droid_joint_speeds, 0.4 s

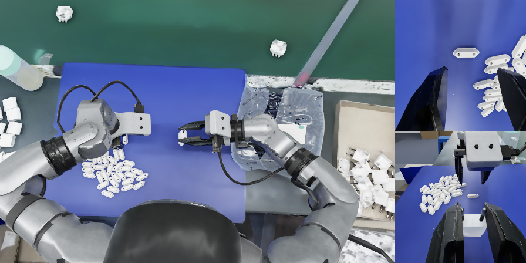R joints -46 -42 58 8 48 -12 48, 235 35 117, -8 98 -18, 100 8 -2, 21. L joints -59 72 -63 -25 -1 62 -69, 237 197 51, -1 0 -100, -99 -14 1, 46. Camera 105 -4 725, 22 1 -97, 6 -100 0

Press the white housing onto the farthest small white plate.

[0.00, 0.00, 0.00, 0.01, 0.00, 0.00, 0.01, 0.87, 0.11, -0.11, -0.01, 0.17, 0.01, -0.06, 0.14, 0.42]
